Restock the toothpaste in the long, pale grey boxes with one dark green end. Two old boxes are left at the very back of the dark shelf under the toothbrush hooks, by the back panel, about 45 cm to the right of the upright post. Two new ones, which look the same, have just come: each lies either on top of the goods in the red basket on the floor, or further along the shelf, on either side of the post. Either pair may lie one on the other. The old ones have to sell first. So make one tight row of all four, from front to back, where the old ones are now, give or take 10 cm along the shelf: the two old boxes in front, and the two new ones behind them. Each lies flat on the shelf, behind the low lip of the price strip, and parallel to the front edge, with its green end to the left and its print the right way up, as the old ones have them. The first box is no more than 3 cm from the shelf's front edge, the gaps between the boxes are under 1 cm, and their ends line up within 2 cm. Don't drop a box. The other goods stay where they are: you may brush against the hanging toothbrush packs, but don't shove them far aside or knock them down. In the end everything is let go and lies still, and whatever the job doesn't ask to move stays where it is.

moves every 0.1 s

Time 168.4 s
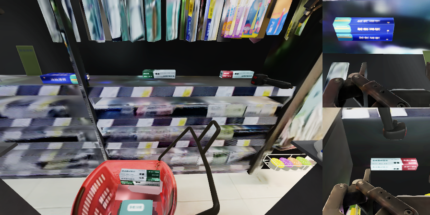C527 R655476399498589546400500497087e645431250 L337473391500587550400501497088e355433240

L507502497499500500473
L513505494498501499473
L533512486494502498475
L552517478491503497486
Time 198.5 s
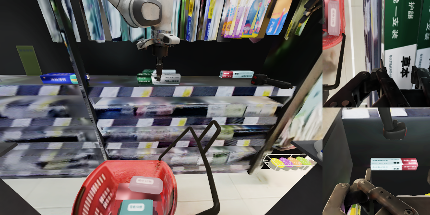C527 R655476399498589546400500497079e644431250 L497537410494599512496488599035e407434337

R478509499499505502460 L506515511500503500490
R467513498499507504460 L505512508500503500490
R454519497499509506460 L506508508500503499490
R447522497499511507460 L506504508500503499490
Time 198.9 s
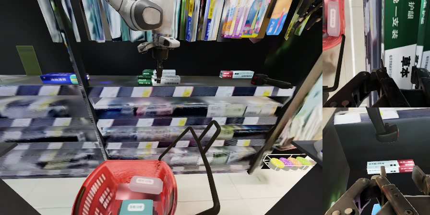C527 R646479399499590544400497504040e643431251 L497540410493599511496488599035e408436338

R440525496500512507460 L505504507500503499521
R436527496500514508465 L505505507500504499521
R434528495500514508475 L504506507500503499521
R434529496500515508485 L503506507501502499514
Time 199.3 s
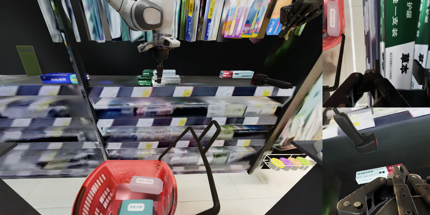C527 R627486398499590543402491516003e643431251 L498540410493599511497488599054e408436338

R434529496499515508494 L503506506501502499505
R434529497499515509500 L503507506
R433530498498515509500 L503502506501502498500
R433530498498515509500 L503497506501501497500
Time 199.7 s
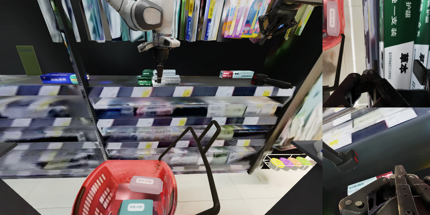C527 R608494396499590543406484530000e641428253 L498540411494599512497488599057e408436338

R432530498497515509499 L503487505502500495500
R431528499497515509499 L502478504503499493500
R429527500497515510499 L499470501504498489500
R428527500497515510499 L494466497504497486500
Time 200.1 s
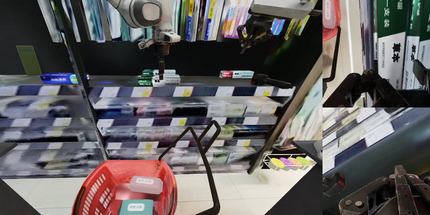C527 R588502394498590543413477543000e636423259 L501534413501599515495486599057e406433338

R428527500496515510499 L484471489506495480500
R429527502496516509499 L476478483507493476500
R430527503496516509499 L468489475507491472500
R429527504496516510499 L461498469508490471500
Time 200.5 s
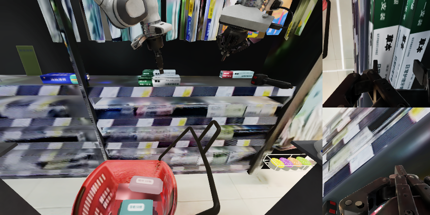C527 R568510393497591542422472556000e628418268 L500528414525594524485480597057e397424333

R429527503496516510499 L457503464509490470460
R428527503496516510499 L456505461510491470460
R428526503496516511499 L456505460512492475460
R429526503497517512499 L457505462515493480460
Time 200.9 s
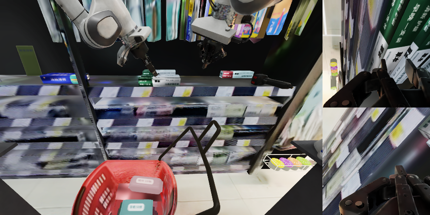C527 R548519392496591541434467567000e617417277 L492530408548579538470474592029e391418328

R433526504500518513499e456509526 L460505465519496492468
R436525505502519514499e454517516 L465506467522498502477
R448525508507521517499 L474504473523501514487e534506432
R460524511512523519499 L482504480522503522500e542516417
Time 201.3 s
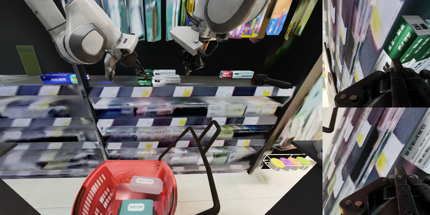C527 R530526392489589544452456576000e605420283 L482533400545572553467458585001e397418316

R473523515517524519499 L487505488522504527500e549531399
R481523517520525517499 L490506494522504530500e554553377
R488521518521523515499 L495503499522504530500e553571369
R491519519520522514499 L500497503523504529500e547587368
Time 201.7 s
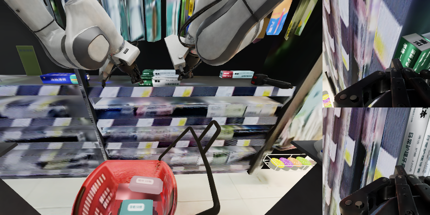C527 R524533393485580559479439577000e596430276 L476538396528575560483443580001e407425292

R493514519518518511499 L506490505523504523500e537586386
R493510519515515509499 L509487507521503517500
R493504516511510506499 L504492510516501511500
R493501513508506505499 L497496513510499507500
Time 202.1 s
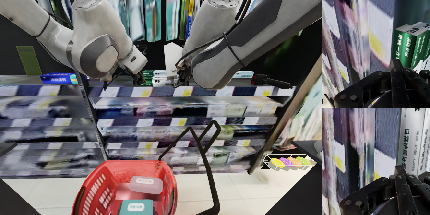C527 R523537396488571570493429571000e589443268 L479536395519568571498428570001e414443267

R493499511505503504499 L495498512505498503500
R494499508503502503499 L495498509
R494499507501502503499 L496499505
R494499506501502503499 L497500502
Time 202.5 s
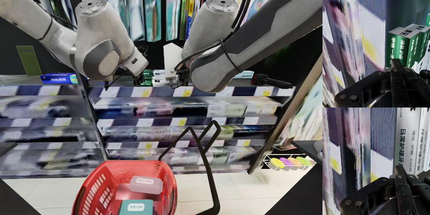C527 R523536397488569571496428569000e588446267 L479535397517566573499426567001e416447265

R495500505 L497501501
R496501503 L498501500
R498502501
hold
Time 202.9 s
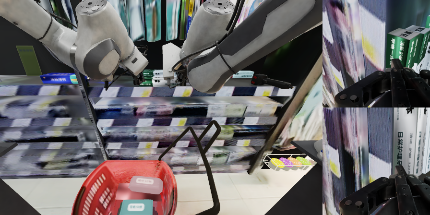C527 R522536398488568572498427569000e587447267 L478536397517566573498426567001e416447265

hold
hold
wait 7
R500503501 L499505502501500500500
R500508503 L499509504503500500500
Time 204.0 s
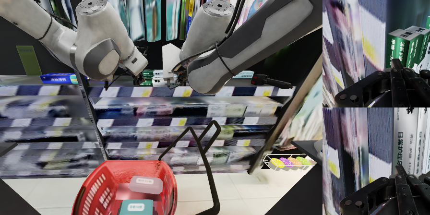C527 R522537398488568573498427568000e586448267 L478536397517566573498426568001e416447266

R500514512 L499516512506500500500
R499521520501500500499 L500520521509500500500
R499518531 L501516532510500500500
R497513539502499499499 L504510540510500500500
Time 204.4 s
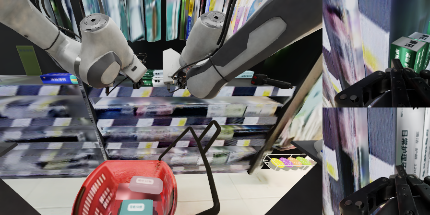C527 R522541403488567573499426567000e583449272 L476541402515563576498423564001e420450269

R496507544502498499499 L506505544510500499500
R495504546503497499499 L508502544509500499500
R494504537502497499499 L508502536508501500500
R494503528501497499499 L508502529507502501500
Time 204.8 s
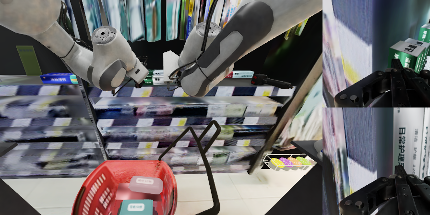C527 R523542416488564575499424565000e577450282 L475542414514558580495420559001e425455277

R493502515500496499499 L508501518506502501500
R493502506500496499499 L508501509505503501500
R494502501499497498499 L508501504504503501500
R494501498499497498499 L507501502503503501500
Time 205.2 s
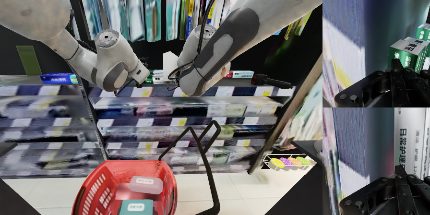C527 R522543419487564576499423564000e575451285 L476542416514557581495419558001e427457279

R497500493 L504500498504503501500
R501499488499498498499 L501500493504504501500
R517494484500499499514 L485498490504504502514
R532489481500500499507 L469495487503503502508
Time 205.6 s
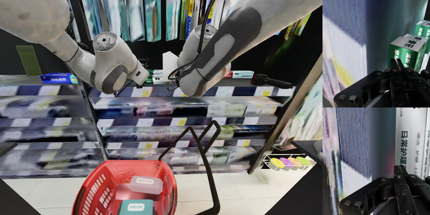C527 R522542417486563576498423564007e576450285 L475541415516553583496416555008e427456279

R554485487 L447492491502502502505
R570484492 L434489493
R554490515 L450492515497502501500
R532497535496500499500 L471495534495502500500
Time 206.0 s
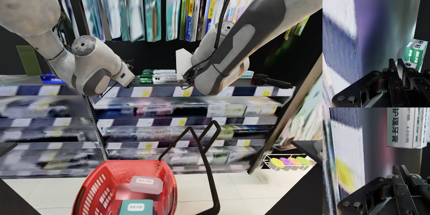C527 R537538419488561578498421561007e579443287 L459540418514550585498414551009e425448287

R507501547495499500500 L493496546495502499500e494474562
R493503554496498500500 L505497551496502498500e499489555
R488502544497498500500 L511498540498502498500
R486502532 L512502527499502498500
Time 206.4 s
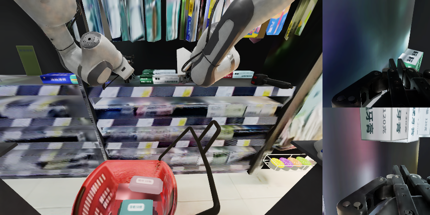C527 R539538434489563577499423563007e578439302 L457538433515553584499415553009e424444302

R488503515 L510504511
R490504503499497499500 L509506501
R493505497499497499500 L506506497
R495504497 L505506497
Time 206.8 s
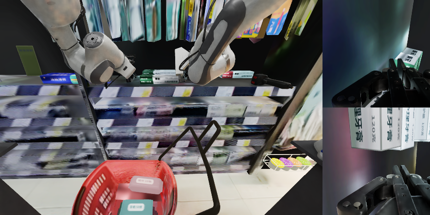C527 R537539437488563576499423564007e577440306 L459539435516553583498416554009e424444305

R497503499 L503505498
R498502500 L503504499
R498501500 L502504500
L501503500
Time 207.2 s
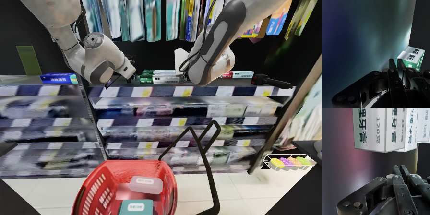C527 R536539436487564576497423564007e577440306 L460539434517553583498416554009e424444305

L500502501
hold
hold
hold
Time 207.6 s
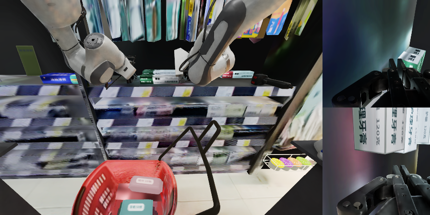C527 R536539436487564576497423564007e577440306 L460540435517553583498416554009e425444306

hold
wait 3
R501501505 L501500505
R500502510 L501500510
R498503524 L502502523
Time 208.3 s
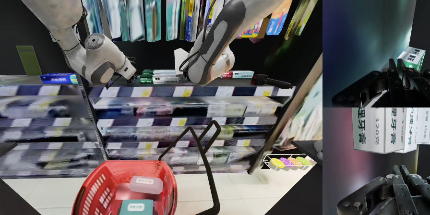C527 R536539437487564576497423564007e577440308 L460540436517553583499416554009e425445307

R496503537 L503503535
R494503550 L504505547
R493504557 L505506555499499500500
R491505558 L507507555
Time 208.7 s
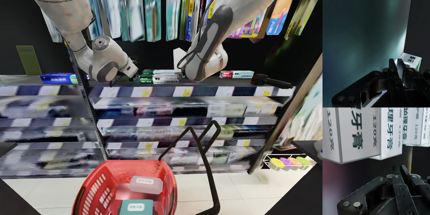C527 R535539450486564576498424564007e577441319 L460540449517552583498416554009e425447317

R489508555 L509508552
R479511535 L519507533
R470513517 L529507516e511523499
R467513503 L532506502e513521488
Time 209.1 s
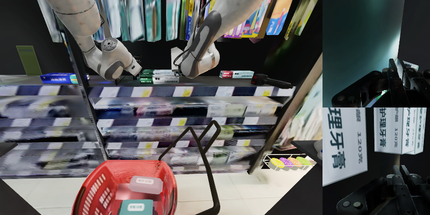C527 R532539461486564575498424564007e576444328 L464542459518553583497416554009e425452324

R469513496 L528504497
R480511497 L516501498500498502500
R485509497 L511500498
R486507497 L511500497
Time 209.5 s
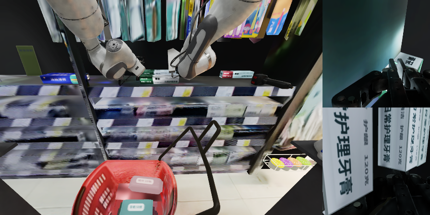C527 R529540461486564575496424564007e574447327 L467542459517553583497416554009e427455322

R486506496 L510500497
R487502495 L510495496
R487497493501501500500 L509490495
R488490491503500500500 L509483493502501501500
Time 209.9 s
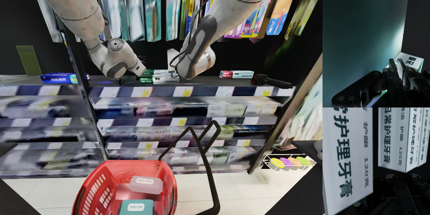C527 R529540461487564575496424565007e574447325 L467542459515554583498416555009e428456320

R489482490506500501500 L508475491504501500500
R490473484510501501500 L508466486507502499500
R490466477514501502500 L507460481509502499500
R490465469515500502500 L507459472510502499500
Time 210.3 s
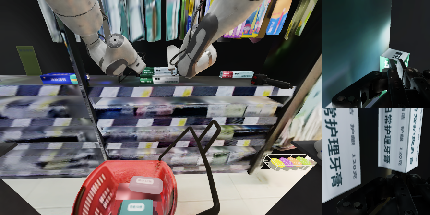C527 R529533459488559580497420559007e572448319 L468535458514550586499414550009e429455315

R490466463515500502500 L507460465510502499500
R491472466513499501500 L507467466509502498500
R491476471511499501500 L508472470508503498500
R490482481509499502500 L507479480506503498500e499497480
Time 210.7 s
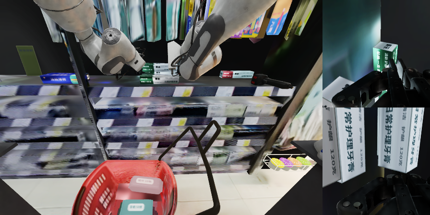C527 R529527451489552585497415552007e571450306 L468528450513545588499411545009e430455304

R490487489507499502500 L507484489505503497500
R490490494505499502500 L507486494504503498500
R491491496505499502500 L508488496503503499500
R491491496504499502500 L508489495503503499500
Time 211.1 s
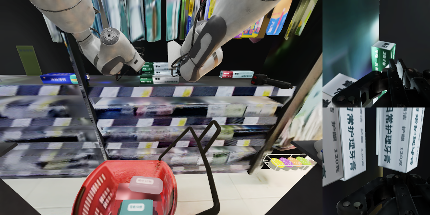C527 R529526450489550586497414550007e571451304 L467527449514543589498410544009e430455302

R491491496504499502500 L508489495503503499500
R491493495503499502500 L508491495502503499500
R491495495503499502500 L508493495502503500500
R491495495503499501500 L508493495502503500500
R491495495503499501500 L508493495502503500500
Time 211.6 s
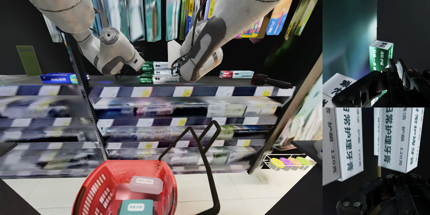C527 R529525450488549586497413549007e570452304 L467526449514542590498410543009e430455302

R491495494503499501500 L508493495502503500500
R491495494502499501500 L508493495502503500500
R491495495502499502500 L508494495502503500500
R491495495 L508493495501503499500
R491495495 L508493495501503499500
R491495495 L508493495501503499500
R491495495 L508493495501503499500
R492494489 L509493489501503499500
R492493484 L510492483
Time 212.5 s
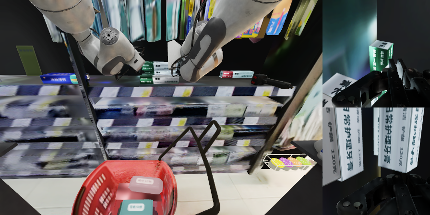C527 R529525450489549586498413549007e570452302 L468526449514542590498410543009e430455301

R493493467500498501500 L511491466500502499500
R493492452498497501500 L511490450498502500500
R493494434494498501500 L511490434496502500500
R492496421491498502500 L510492423494502500500
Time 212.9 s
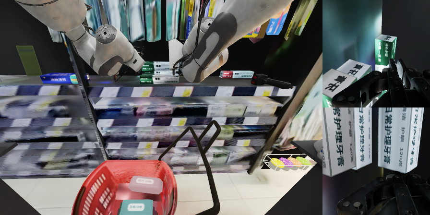C527 R530523440489550586496413550007e573450293 L469525438514543589498410543009e429455291

R492498413488498502500 L509493417492502500500
R491499410487498502500 L508494414491502499500
R491500413487498502500 L509494417490502498500
R492500416487498503500 L509495420490502498500
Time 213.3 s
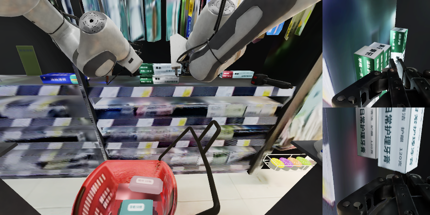C527 R530523417489558581496419558007e582446275 L469525415513548587499413549009e422453270

R492509440490498503500 L509505444492502497500
R491518462492498503500 L509514466493502497500
R491528488495499503500 L508523491495502497500
R491533505496499503500 L508528508496501497500
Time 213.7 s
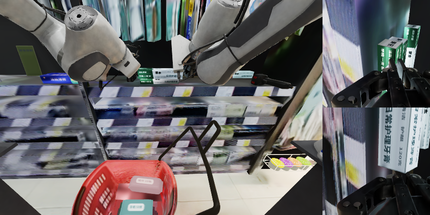C527 R530529406489563577495422563007e588445268 L469530404513552584500415553009e417452262

R491528517497499503500 L508523520497501496500
R491520525498500503500e478497538 L509516527498501496500
R490510526498500503500e483495536 L508507528498501496500
R490505524498499503500 L508502525498502497500
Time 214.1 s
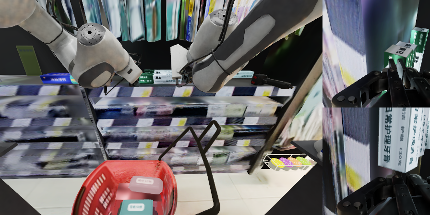C527 R531535412489563577497422563007e582446275 L469537410513552584499415553009e422454270

R490502514498498502500 L508498515498502497500
R490501506498498502500 L508497506498502498500
R490500500498497502500 L508496500498503498500
R490500497498497501500 L508496497498503498500
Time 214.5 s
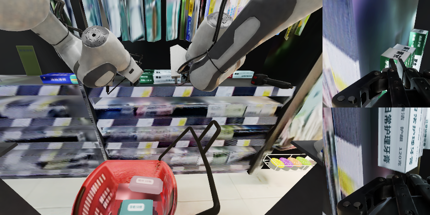C527 R530535415489563577498422563007e580446279 L469537414513552584498415553009e424454274

R490505497498497501500 L508501497498503498500
R490510497498497501500 L508506497498503498500
R490514497498497501500 L508510498498503498500
R490516498499497502500 L508512499498502498500
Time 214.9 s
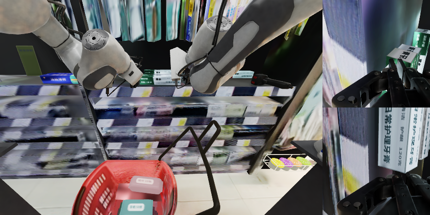C527 R531538415489563577496423563007e580446280 L469540413513553584499416554009e424455274

R495511500499498502500 L502507501499502497500
R500505501499498502500 L498501502499502497500
R513501501498499502500 L486497502500502497500
R525500500498499502500 L473496500
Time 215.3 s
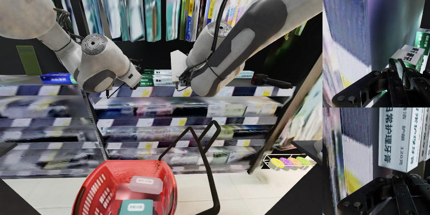C527 R531540415488562577496422562007e579446282 L469541414515551584499415552009e425455276

R531499491497499501500 L467495490497501498500
R534499481496500501500 L463496480495500499500
R526498460494501500493 L470495460491500500493e470458485
R517496442494501499493 L478494443489500500493
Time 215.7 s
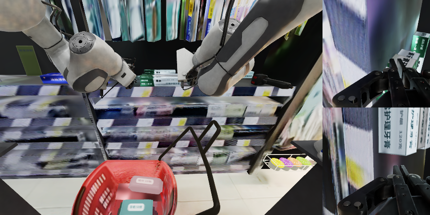C527 R536538411486563577498423563003e582441282 L465539410517551584498415552004e423450276

R493499452495500499495 L502497454490500500494
R474504470496501498500 L519505472491499501500
R468511496498502498500e488535481 L527510495493498501500
R467513517500504498500 L530510513495496501500
